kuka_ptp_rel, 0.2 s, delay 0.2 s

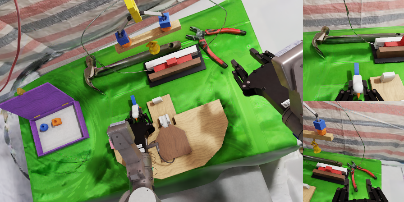R joints -21 44 -25 -105 35 2 -18, 403 -224 206, 86 21 -47, 23 -97 -2, 34. L joints -1 3 49 -52 -24 -14 34, 405 62 35, 86 -5 -50, -6 -100 0, 18. Camera 278 -105 713, 21 16 -96, -29 -93 -22

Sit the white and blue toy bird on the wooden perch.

R: GRIP(34.5)
L: PTP_REL {A1 1.75, A2 4.14, A3 0.32, A4 -11.90, A5 -0.25, A6 8.12, A7 0.74}
L: GRIP(0.0)
